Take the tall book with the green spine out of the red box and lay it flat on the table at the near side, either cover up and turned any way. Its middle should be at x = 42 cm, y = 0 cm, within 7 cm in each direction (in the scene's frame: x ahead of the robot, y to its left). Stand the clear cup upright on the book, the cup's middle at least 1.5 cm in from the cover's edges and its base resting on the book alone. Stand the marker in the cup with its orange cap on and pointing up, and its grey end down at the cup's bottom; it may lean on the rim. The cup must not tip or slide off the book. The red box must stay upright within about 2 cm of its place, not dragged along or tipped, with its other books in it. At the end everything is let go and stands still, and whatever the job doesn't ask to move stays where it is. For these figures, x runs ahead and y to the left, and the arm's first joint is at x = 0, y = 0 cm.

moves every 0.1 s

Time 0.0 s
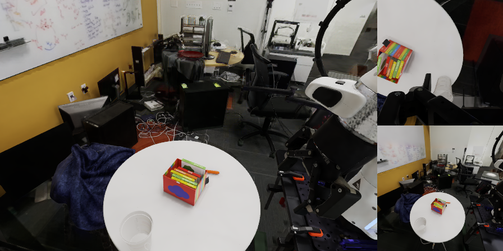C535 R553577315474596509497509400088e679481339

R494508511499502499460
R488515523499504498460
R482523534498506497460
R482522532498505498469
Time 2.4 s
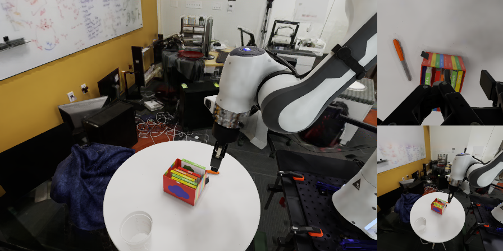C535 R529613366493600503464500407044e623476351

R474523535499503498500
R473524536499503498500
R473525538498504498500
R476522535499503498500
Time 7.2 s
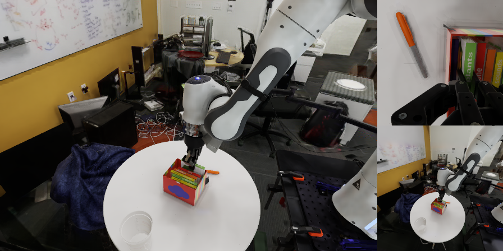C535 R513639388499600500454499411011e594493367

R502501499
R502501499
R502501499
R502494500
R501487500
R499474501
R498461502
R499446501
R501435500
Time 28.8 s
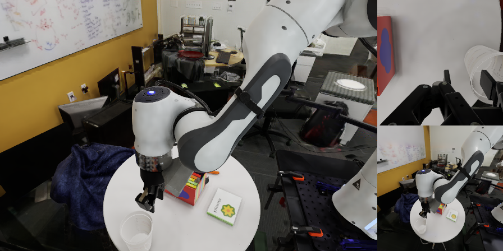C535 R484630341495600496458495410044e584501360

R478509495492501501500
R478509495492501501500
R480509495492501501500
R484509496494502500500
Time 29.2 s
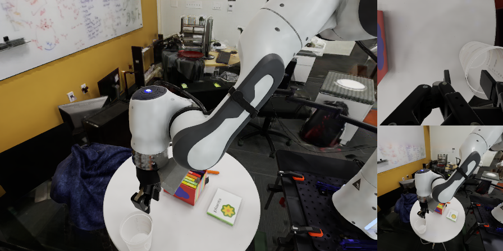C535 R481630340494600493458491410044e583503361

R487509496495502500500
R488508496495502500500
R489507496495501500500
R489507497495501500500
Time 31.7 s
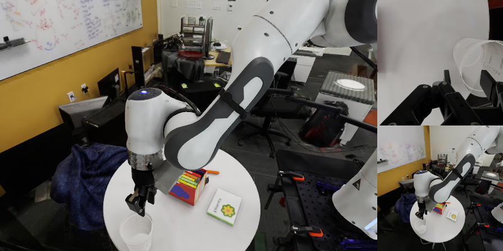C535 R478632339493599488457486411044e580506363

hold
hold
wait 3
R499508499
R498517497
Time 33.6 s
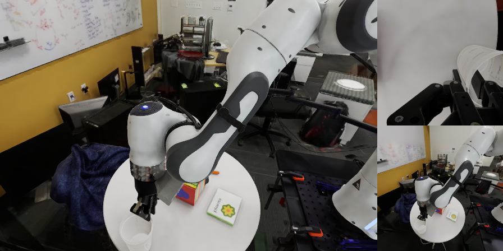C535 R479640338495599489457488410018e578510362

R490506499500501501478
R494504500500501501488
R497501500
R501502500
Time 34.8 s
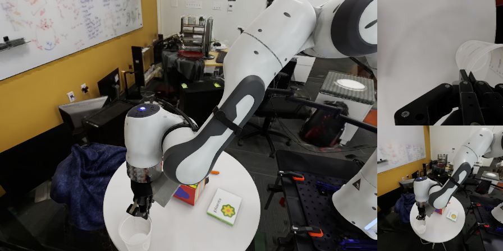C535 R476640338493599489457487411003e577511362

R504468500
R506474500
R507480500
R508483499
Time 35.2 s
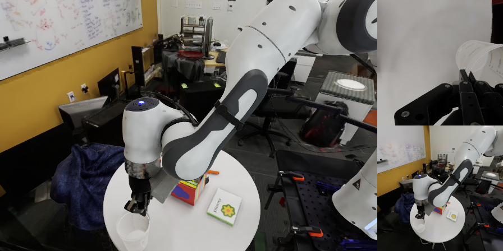C535 R475637338492599490457487411003e578509362

R508484499
R507485499
R506488500
R506493500
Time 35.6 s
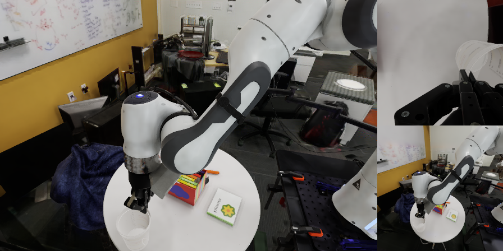C535 R476633338494599489456487411003e579508362

R505499500
R503502500
R501503500
R499502500
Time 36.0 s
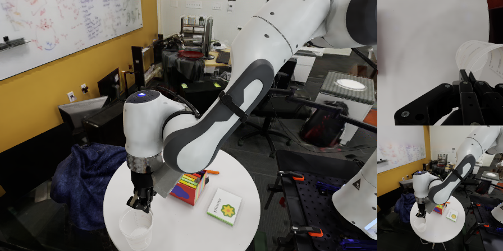C535 R478633338495599489456488411003e580506362

R497501500
R496501500
R496501500
R496501500
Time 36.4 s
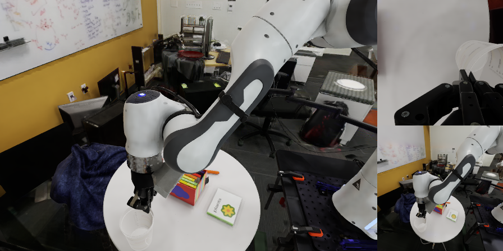C535 R478633338495599489457488411003e580506362

R496501500
R496501499
R496501499
R497501499
R497501500
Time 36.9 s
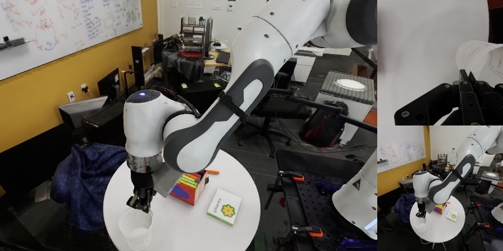C535 R478632338494599489457487411003e580506362

R498501500
R498501500
R499501500
R513501504500498500497
R527500508500497500497
R542500512500496500497
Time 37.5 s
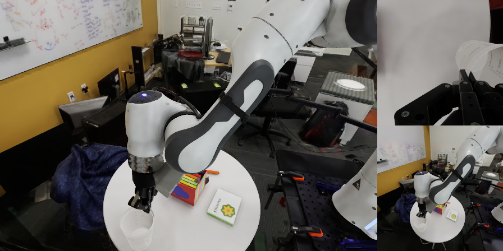C535 R479634339494599488458487410003e581506362

R541497511500497500497
R547493512500496500497
R551490512501496500497
R557489513501495500497
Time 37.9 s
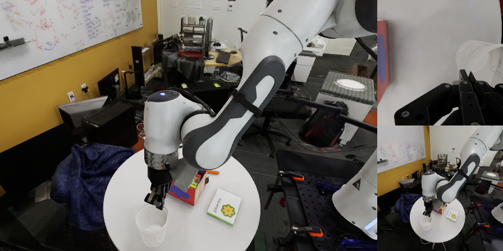C535 R489634342494599487462486409003e585501365

R549490510501496499497
R550490512501496499497
R551490514501496500497
R555491516501495500497
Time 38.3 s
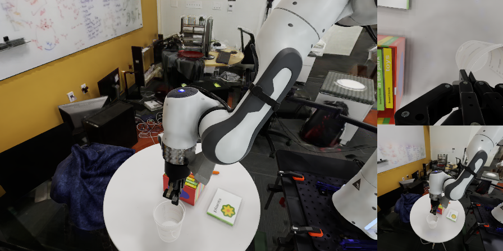C535 R500634346495599487465486407003e592495366

R546492514501496500497
R547491516502496500497
R548491518502496501497
R552492520502495501497
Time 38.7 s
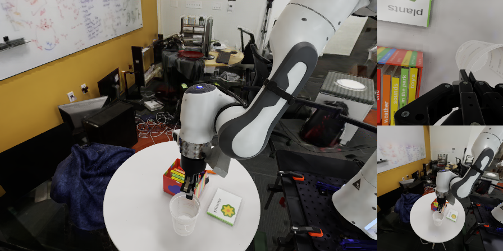C535 R511633351495599486469486406003e598490367

R544492516502496500497
R545492519502496500497
R544492520501496500497
R548492523501495501497
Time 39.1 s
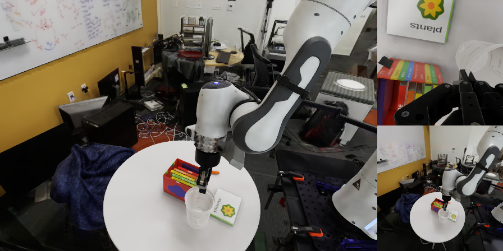C535 R521633357496599486472485405003e604486367

R540493519502496501497
R541493522502496501497
R542493523502496500497
R544494525502495500497
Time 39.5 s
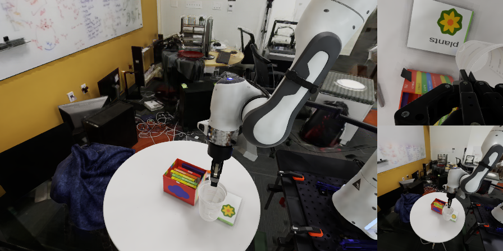C535 R531633364496599485476485404003e610483367

R537494521503496500497
R533499519503497500497
R529503514503497501497
R526506512502497501497
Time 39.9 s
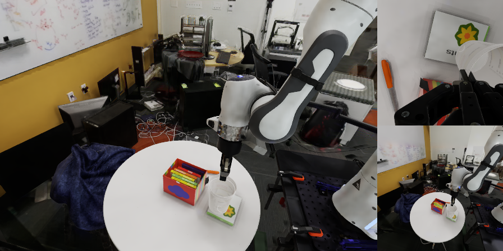C535 R539634370497599486479486403003e614481367

R524506511502497500497
R521505511
R517504510
R514503509
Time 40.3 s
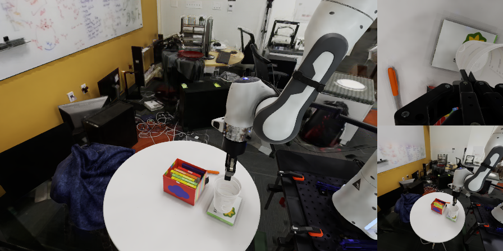C535 R544636372497599486480486403003e615482368

R512504506
R509506504
R508506503
R506508502
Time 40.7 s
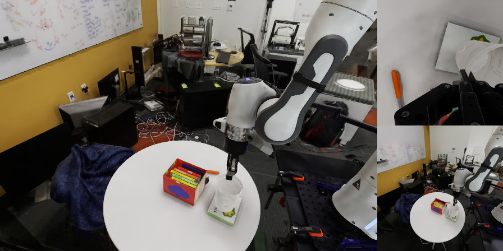C535 R545637373497599487480486403003e615482369

R505509501
R504508500
R503506499
R503504498
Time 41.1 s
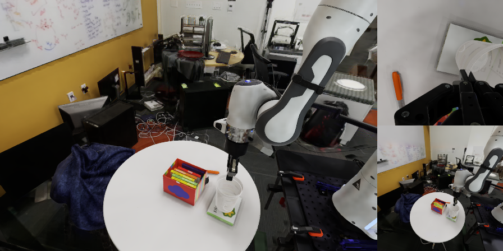C535 R546638374497599487481486403003e614482370

R502503499
R502502499
R502502499
R502501499
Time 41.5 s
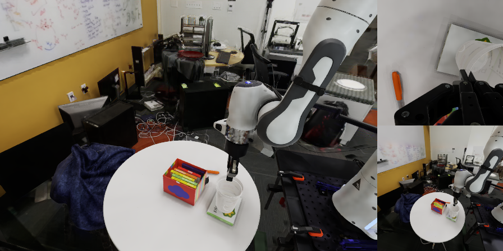C535 R546638374497599488482487403003e613482370

R502501499
R502501499
R502501499
hold
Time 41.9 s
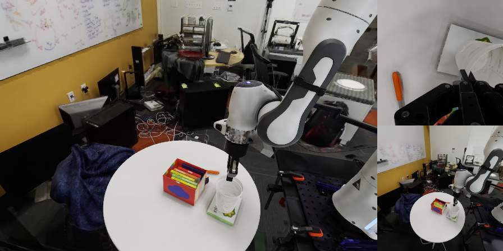C535 R546638374497599488481487403003e613482370

R502500499500500500540
R502499499500500500540
R501480506500499501538
R499460513500499501529
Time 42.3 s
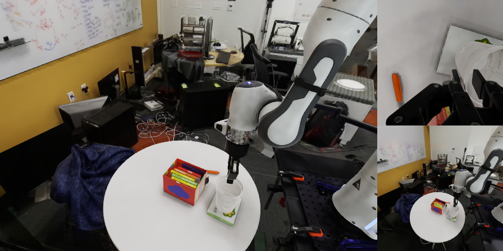C535 R546638373496599487480487403028e614482369

R496458528502499503520
R497463541505497504511
R498473543505496504500
R498493541504496504500
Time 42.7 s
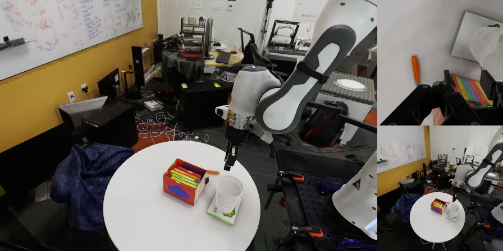C535 R544630383491599492481490402044e619479366

R496509540504496505500
R493518538504495505500
R491530534503496505500
R489537528502497505500
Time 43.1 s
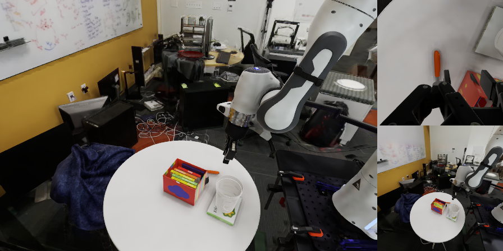C535 R544634394486599498485495401044e618481371

R486538524502498505500
R487530517501499504500
R487526515501499503500
R487521514
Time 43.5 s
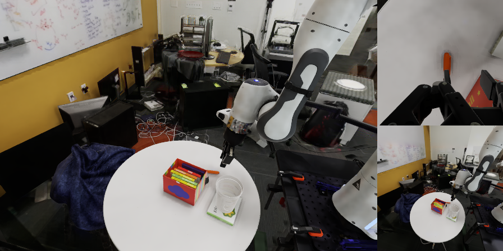C535 R543643399482598499486496401044e611487379

R488518515502499502500
R489516514
R490515513502500502500
R491513512
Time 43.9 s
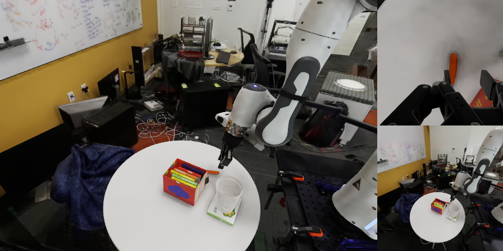C535 R542648401480598500487498401044e607491381

R491511511
R491510511501499501500
R491510511
R492509511
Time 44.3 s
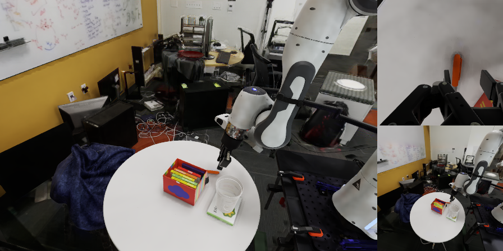C535 R542650402479598501487498401044e604493382

R493507509
R493504508
R493502508
R493501507
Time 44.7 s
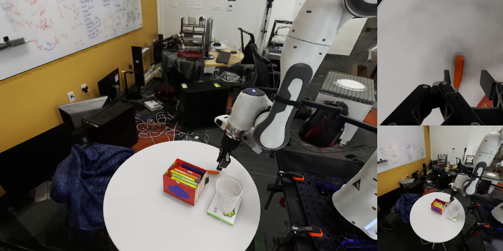C535 R541651403479598501487498401044e603494383

R494500507
R495501506
R498501504
R500502502
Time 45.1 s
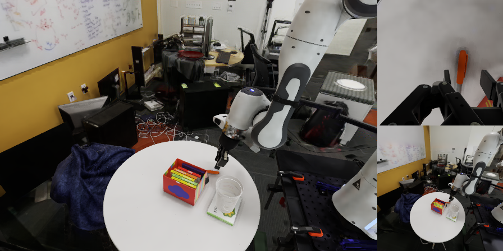C535 R540651404478598501487498401044e603495384

hold
hold
hold
R502499500
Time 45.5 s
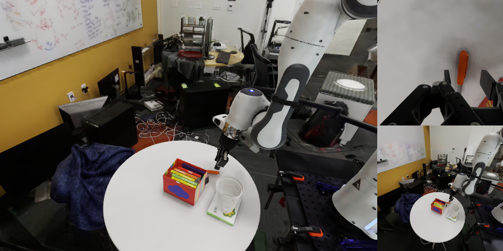C535 R540652404479598501487498401044e603495384

hold
hold
hold
hold
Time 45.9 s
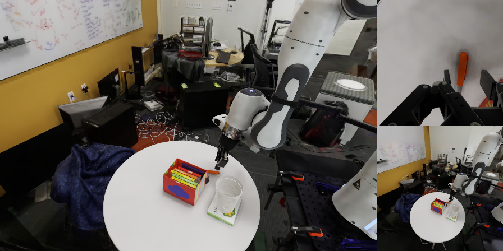C535 R540652404479598501488498401044e602495384

hold
R500498500
R500498500
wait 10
R498512496500502501500
R496524494
R495529494
R492532496500503502500
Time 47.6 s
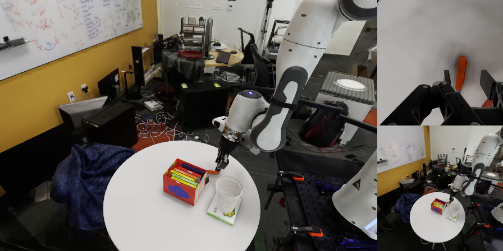C535 R541655403481598501488499401044e600496383

R490528499500503502500
R489524503500503502500
R490519504500503503500
R490516504500503503500
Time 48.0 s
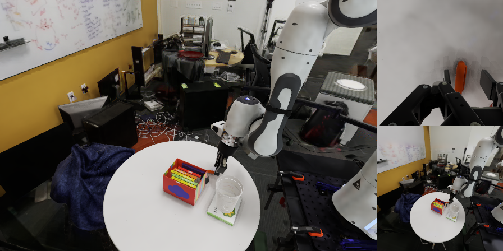C535 R540659403481598501488498401044e597500384

R491515504501503503500
R492514503501503503500
R492513502501503503500
R492513501500503503500
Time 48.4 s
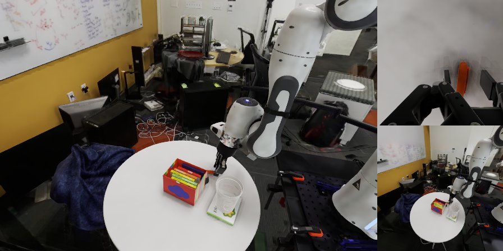C535 R540661403481598501488499401044e595501384

R492512502500503503500
R492512502500503503500
R493511502500503503500
R493510502500503503500
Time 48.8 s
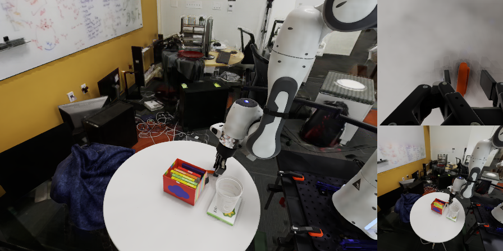C535 R539661403481598501488499401044e595502384

R493510502500503503460
R493509502500503503460
R495509502500502502460
R497507501500501501469
